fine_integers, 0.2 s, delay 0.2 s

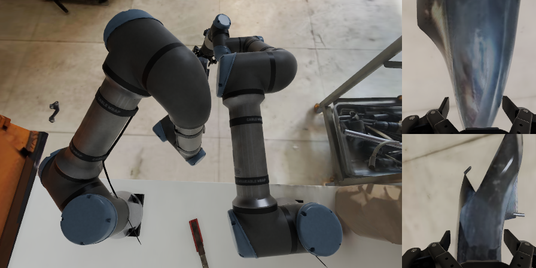R 811 35 47, 3 31 -95, -11 -94 -31, 88. L 393 74 25, 0 0 -100, -11 -99 0, 87. Camera 56 4 1019, 31 2 -95, 4 -100 0
81059,3451,4735,-28215,1582,-179,8760,39262,7431,2479,-31323,1793,-35,8718

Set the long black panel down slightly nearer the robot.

80929,3511,4525,-28216,1597,-143,8746,39366,7394,2405,-31332,1796,-55,8731
